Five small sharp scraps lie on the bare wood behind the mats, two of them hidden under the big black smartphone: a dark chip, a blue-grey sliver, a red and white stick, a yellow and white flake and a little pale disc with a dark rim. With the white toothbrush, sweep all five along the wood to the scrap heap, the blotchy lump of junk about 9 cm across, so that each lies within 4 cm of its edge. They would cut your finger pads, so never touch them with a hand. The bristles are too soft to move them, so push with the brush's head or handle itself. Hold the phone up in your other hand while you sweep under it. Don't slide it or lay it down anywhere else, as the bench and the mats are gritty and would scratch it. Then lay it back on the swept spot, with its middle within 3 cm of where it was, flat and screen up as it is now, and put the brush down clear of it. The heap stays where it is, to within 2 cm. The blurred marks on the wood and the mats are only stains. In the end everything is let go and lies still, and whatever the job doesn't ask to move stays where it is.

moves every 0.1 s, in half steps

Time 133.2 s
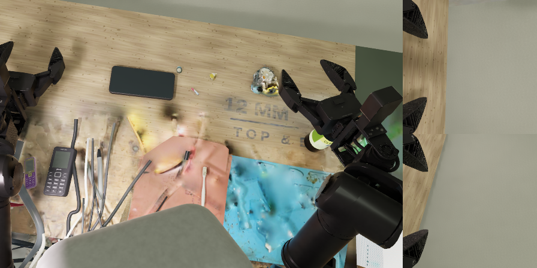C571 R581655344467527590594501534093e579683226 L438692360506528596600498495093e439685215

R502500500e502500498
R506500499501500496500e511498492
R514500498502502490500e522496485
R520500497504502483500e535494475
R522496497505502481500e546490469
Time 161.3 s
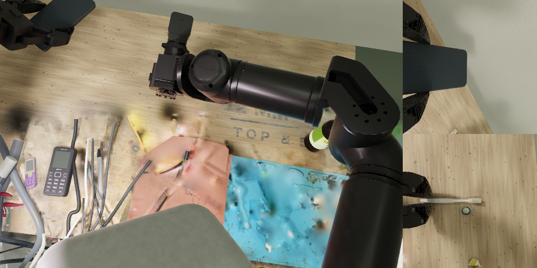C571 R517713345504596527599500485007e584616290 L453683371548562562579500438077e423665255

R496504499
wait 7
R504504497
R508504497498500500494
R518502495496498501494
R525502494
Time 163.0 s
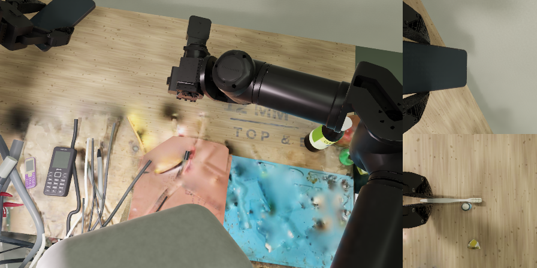C571 R526713343503597525599500488007e592615288 L453683371548562562579500438077e423665255

R542498498500498500494
R542498498
R544498497
R542500498
R542504500
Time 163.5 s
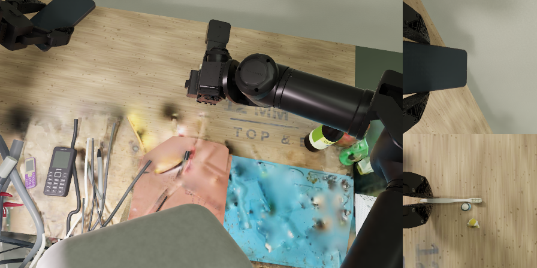C571 R537713342502597525599501489007e601613284 L453683371548562562579500438077e423665255

R544506499
R546506495
R547504493
R547500491497502496494
R569506490498504498494e539498474
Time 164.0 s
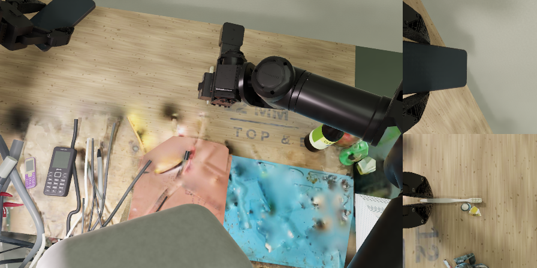C571 R546713342502597525599501489007e606613280 L453683371548562562579500438077e423665255

R564506496500506498494
R543508492500504498494
R543504490498506498494
R545502489498506498494
R539500488
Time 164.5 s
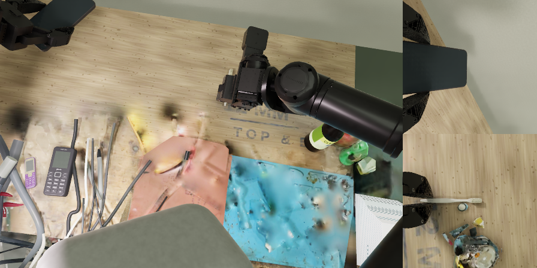C571 R557713341503597525599501484007e613612275 L453683371548562562579500438077e423665255

R529500492500504498494
R521500495
R519500495500504498494
R520502497
R518502497498504498494
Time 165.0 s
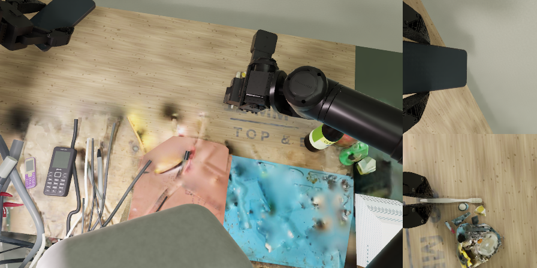C571 R561713340504597524598500482007e616612273 L453683371548562562579500438077e423665255

R514498498
R516498496
R516498496500502500494
R512498498
R506500501
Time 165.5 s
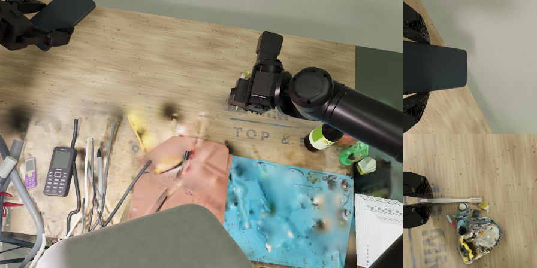C571 R564713339505597524598500480007e617612272 L453683371548562562579500438077e423665255

R502502502
hold
R500500500
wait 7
R498498500 L508504497500506500490
R494496501 L517506493500510500490
R488490504 L532514485498516500490
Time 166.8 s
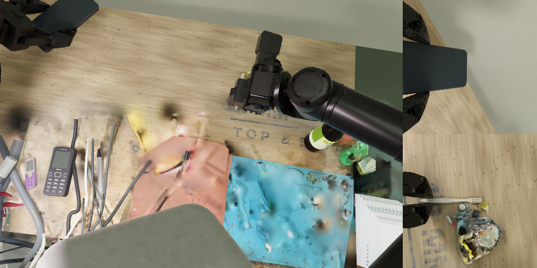C571 R564713339505597524598500480007e617612272 L455683371550562560576501436077e423664255

R482484505 L545518477498524502490
R484484504 L554524472498530502490
R489486506 L558528471498532502490
R492490503 L539522480498522502490
R488488504 L539518480498522502490
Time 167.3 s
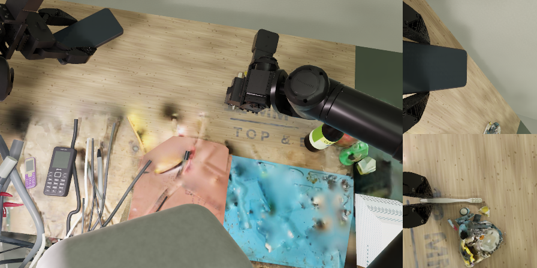C571 R561712338505597523598499480007e616611273 L469689364563563545557501418077e421664255

R484486500 L551518476498530502490
R488488502 L541516480498524502490
R486490500 L539518480500522502490
R480490499 L551520476500530502490
R482490501 L541516480498522502490
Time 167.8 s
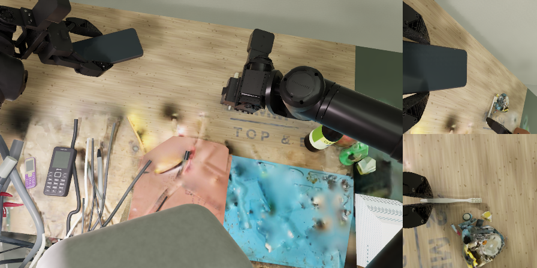C571 R559711337506597523598499480007e615611273 L480693358571564529537501407077e422662257

R480492499 L542514482498522502490
R475494496 L555518476498530502490
R477496495 L544516481498522500490
R479498493 L544516481498522500490
R477498493 L553520476498530502490
